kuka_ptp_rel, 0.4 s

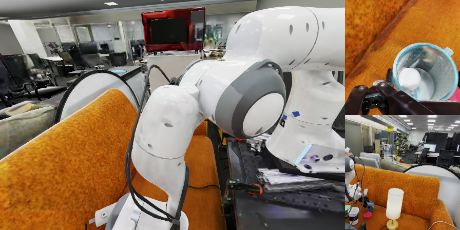R joints 33 89 -2 -69 -65 136 -39, 570 184 60, 36 -58 -73, -81 -58 6, 88. Camera 293 443 718, 23 -86 -46, -97 -24 -4

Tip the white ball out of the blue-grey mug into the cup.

PTP_REL {A1 -0.14, A2 0.07, A3 0.16, A4 0.22, A5 0.26, A6 -0.23, A7 -0.45}
GRIP(45.2)
